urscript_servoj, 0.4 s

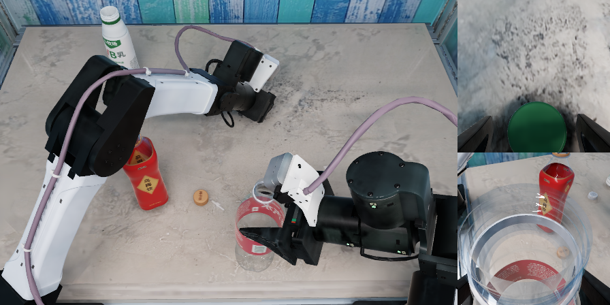R joints 66 40 32 -18 -2 -2, 109 -40 216, 32 84 -44, 93 -36 0, 64. L joints -38 138 97 -5 0 1, 481 -71 19, 56 -43 -71, -62 -79 -1, 60. Camera -114 0 700, 55 0 -83, 0 -100 0
servoj([1.1520, 0.6918, 0.5509, -0.3069, -0.0397, -0.0314]) # right
rq_move(75) # right
servoj([-0.6675, 2.4100, 1.6992, -0.0869, -0.0067, 0.0206]) # left
rq_move(86) # left

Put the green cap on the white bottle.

rq_move(106) # right
servoj([-0.6659, 2.4124, 1.7088, -0.1010, -0.0024, 0.0164]) # left
rq_move(177) # left
